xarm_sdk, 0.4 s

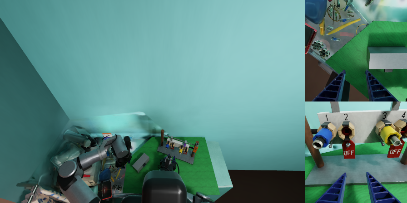R 448 -119 140, 91 -35 -22, -36 -93 0, 39. L 339 215 222, 2 3 -100, 78 -63 0, 40. Camera -65 0 1267, 71 3 -71, 2 -100 -2
right.set_servo_cartesian([448.2, -119.5, 140.0, -179.3, -77.3, -21.9])
right.set_gripper_position(323)
left.set_servo_cartesian([338.6, 215.4, 221.7, -180.0, -2.1, 51.0])
left.set_gripper_position(326)

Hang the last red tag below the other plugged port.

right.set_servo_cartesian([435.8, -120.2, 140.7, -179.6, -77.4, -21.5])
right.set_gripper_position(332)
left.set_servo_cartesian([338.6, 215.7, 221.8, -179.9, -2.1, 51.0])
